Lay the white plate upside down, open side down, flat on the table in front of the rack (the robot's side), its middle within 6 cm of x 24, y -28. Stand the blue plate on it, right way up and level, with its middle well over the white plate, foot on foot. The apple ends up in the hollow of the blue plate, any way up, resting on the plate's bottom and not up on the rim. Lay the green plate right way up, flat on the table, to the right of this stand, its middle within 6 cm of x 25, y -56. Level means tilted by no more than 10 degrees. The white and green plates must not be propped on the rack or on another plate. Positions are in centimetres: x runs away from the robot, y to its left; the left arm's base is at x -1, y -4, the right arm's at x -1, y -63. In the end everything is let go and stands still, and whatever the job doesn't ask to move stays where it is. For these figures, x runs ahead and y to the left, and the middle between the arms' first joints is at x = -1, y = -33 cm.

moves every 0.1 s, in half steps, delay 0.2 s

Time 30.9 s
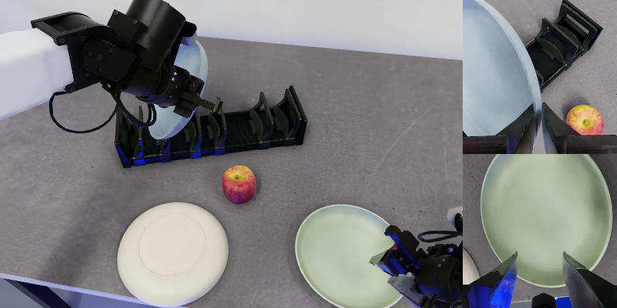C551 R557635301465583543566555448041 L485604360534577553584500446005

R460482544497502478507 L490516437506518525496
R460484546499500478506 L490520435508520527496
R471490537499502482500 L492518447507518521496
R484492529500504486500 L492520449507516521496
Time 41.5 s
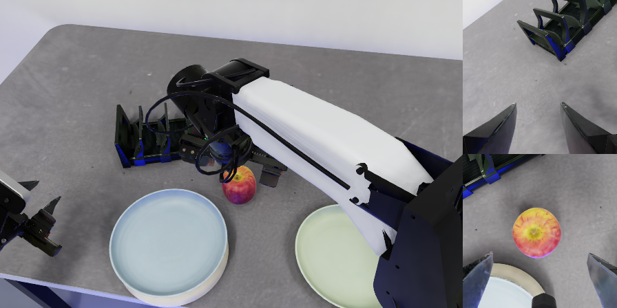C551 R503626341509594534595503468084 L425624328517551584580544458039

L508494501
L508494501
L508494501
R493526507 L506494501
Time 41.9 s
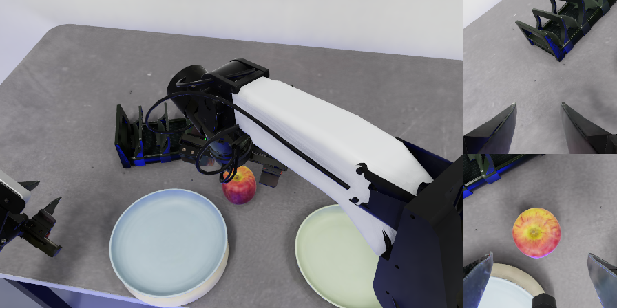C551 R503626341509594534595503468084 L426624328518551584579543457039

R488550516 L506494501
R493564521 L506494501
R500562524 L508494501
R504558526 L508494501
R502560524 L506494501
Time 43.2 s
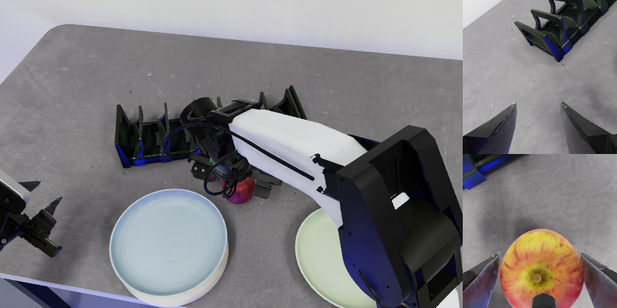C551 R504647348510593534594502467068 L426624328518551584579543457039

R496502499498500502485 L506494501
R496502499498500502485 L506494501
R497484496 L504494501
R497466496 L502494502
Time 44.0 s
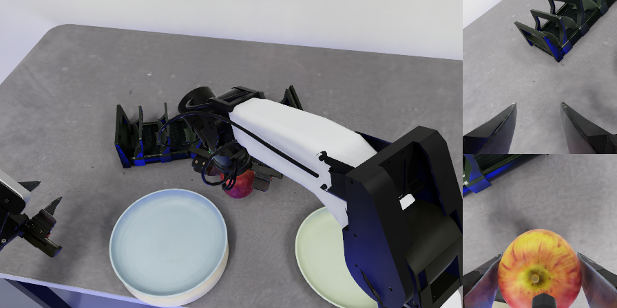C551 R504640348510594534595502467064 L426624328519551584579543456039

R491464483 L504494501
R497486490 L504494501
R499498496 L504494501
L506494501
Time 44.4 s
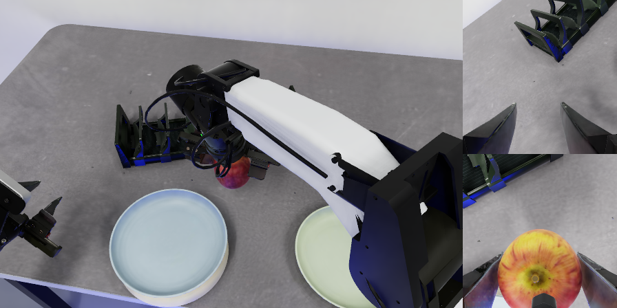C551 R502631346509594534595502468064 L426624328518551584579543457039

L504494501
L504494501
L504496501
L504496501
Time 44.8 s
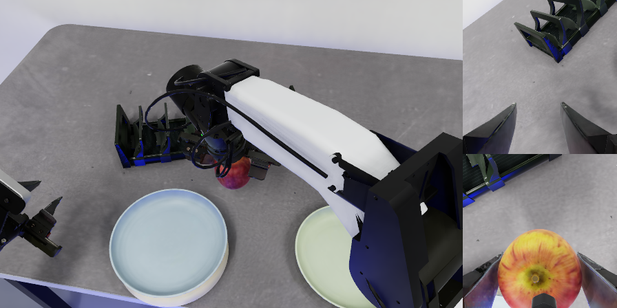C551 R502630346509594534595502468064 L426624328519551584579543456039

L502496502
L502496500
L502496500
L504496499
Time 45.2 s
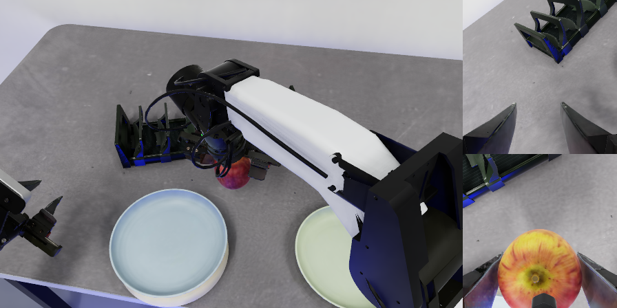C551 R502630346509594534595502467064 L426624329519551584579543456039

L504496499
L502496500
L502496500
L502496500
L502496500
L502496500
L502496500
L502496500
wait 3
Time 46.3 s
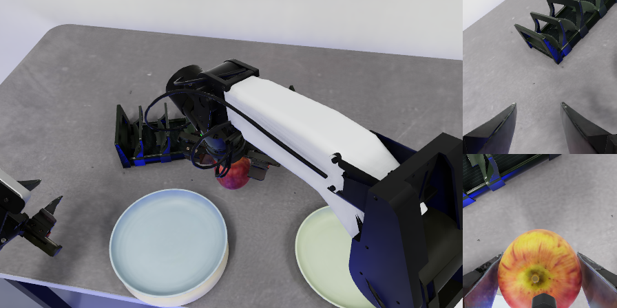C551 R502630346509594533595502468064 L426623329519550584579543456039

hold
R493494493500492500490
R485486484500486500490
R473480472500474498490
R462478461500464498490
R457482454500460498490
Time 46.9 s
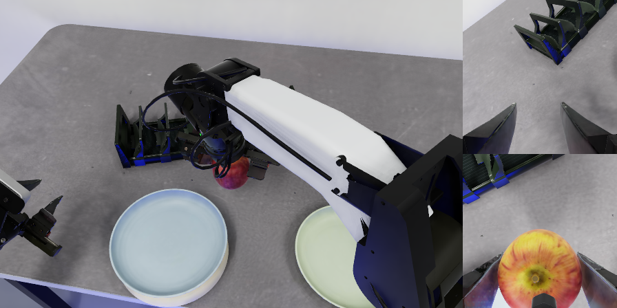C551 R500628344507594534596503472064 L426623329520550584579543456039

R457484454500460498490
R455492456502460498490
R455498456502460498490
R453504456500460498490
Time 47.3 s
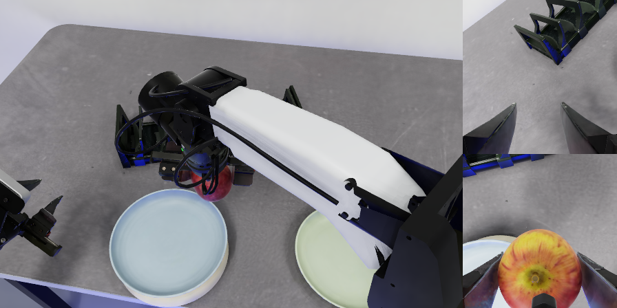C551 R492625335499594535600502496064 L426623329520550584579543456039

R453510456500460498490
R455520458502460500490
R456526460502460500490
R459536468502460500490
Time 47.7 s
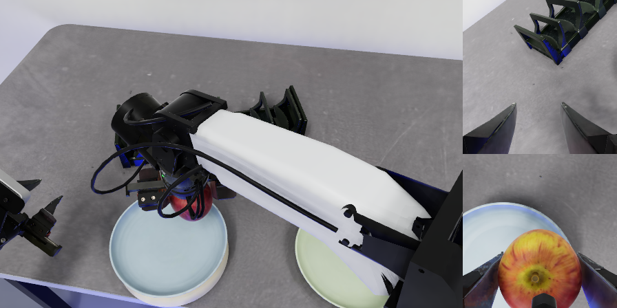C551 R483626326492594533598501521064 L426623329520550584579543456039

R462544473502460500490
R471540482502468502490
R478532491502474502490
R488528498502484502490
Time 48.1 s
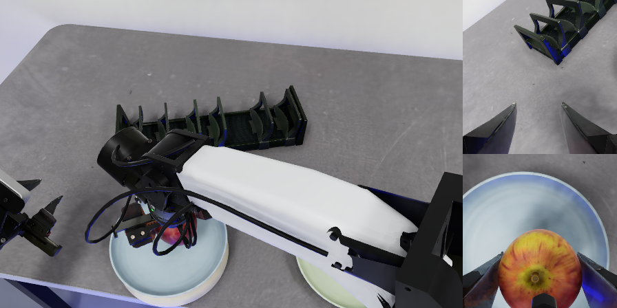C551 R477633319485594531590500544064 L426623329520550584579543456039

R492528501500492502490
R494522503
R496516503
R496508503502498500525
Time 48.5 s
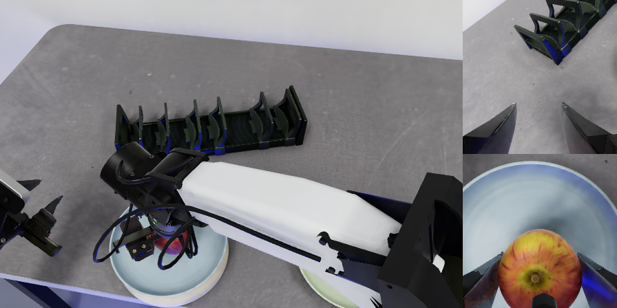C551 R475638318482594530586501551064 L426623329520550584579543456039

R498506502500498500525
R498504502500500500517
R500504502
R500506502
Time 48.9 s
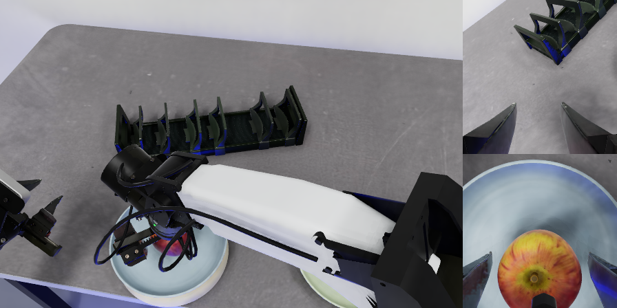C551 R475639318481594530586501551086 L426623329520550584579543456039

R498504502
R498504502
R502490498
R505476493
R508450487
R510432484
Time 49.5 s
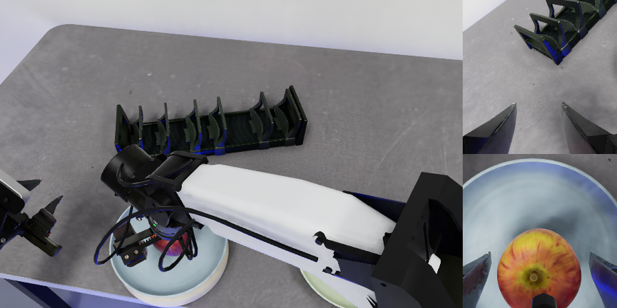C551 R475638317482594529586501551087 L426623329520550584579543456039

R513418482
R515412482
R514426484
R512446488
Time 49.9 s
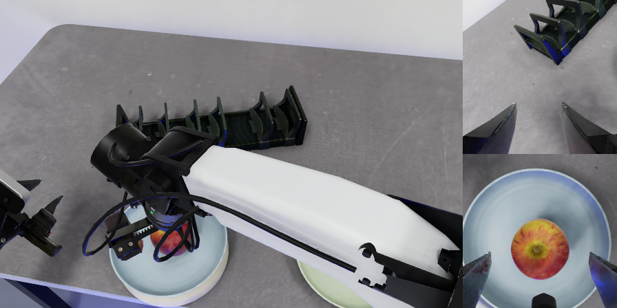C551 R476624314480593530586502552087 L426623329520550584579543456039

R509476493
R506494497
hold
hold
